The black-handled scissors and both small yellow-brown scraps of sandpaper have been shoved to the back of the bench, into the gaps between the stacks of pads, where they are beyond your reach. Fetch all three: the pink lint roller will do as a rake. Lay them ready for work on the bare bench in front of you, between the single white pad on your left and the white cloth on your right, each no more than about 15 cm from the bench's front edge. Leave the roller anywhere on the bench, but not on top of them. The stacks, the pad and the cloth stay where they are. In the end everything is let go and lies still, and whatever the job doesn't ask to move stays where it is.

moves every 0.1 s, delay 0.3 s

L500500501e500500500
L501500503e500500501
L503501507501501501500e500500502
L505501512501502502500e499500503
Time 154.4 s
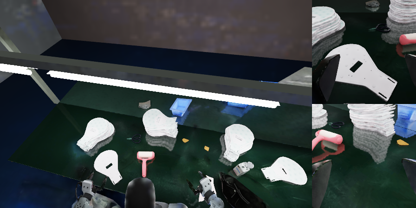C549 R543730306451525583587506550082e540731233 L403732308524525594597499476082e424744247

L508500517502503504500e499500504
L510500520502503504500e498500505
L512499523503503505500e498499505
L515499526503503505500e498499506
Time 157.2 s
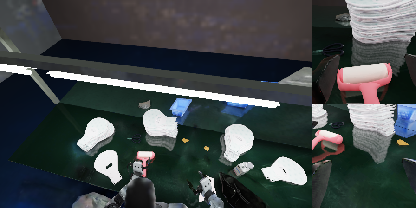C549 R543730307451525583587506550082e540731233 L466744340523511597597497477082e423743264

L501526479490493502500e499498504
L499523480491494503500e500499504
L497521481492494504500e499499503
L496518484493495504500e499499503
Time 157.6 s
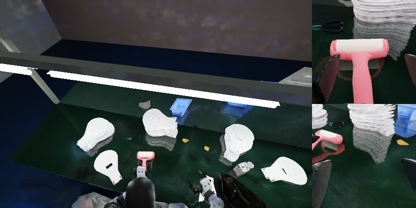C549 R543730307451525583587506550082e540731233 L469755332514526596599494487082e423742265

L496515486495495503500e500499503
L495511489496496503500e499499502
L496508492497497502500e499499502
L497503495e499499501
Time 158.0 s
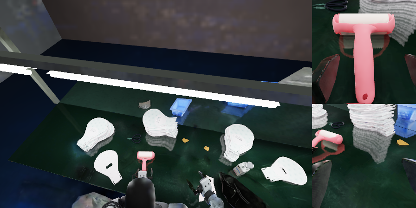C549 R543730307451525583587506550082e540731233 L468763325506536593600498494082e422742266

Le500499501
L499498501
L500497502
L500497502
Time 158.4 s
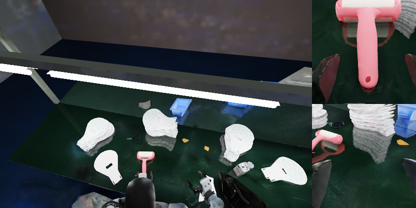C549 R543730307451525583587506550082e540731233 L467767322502540591600501497082e422741267

L500497502
L500497502
L500498501
hold
hold
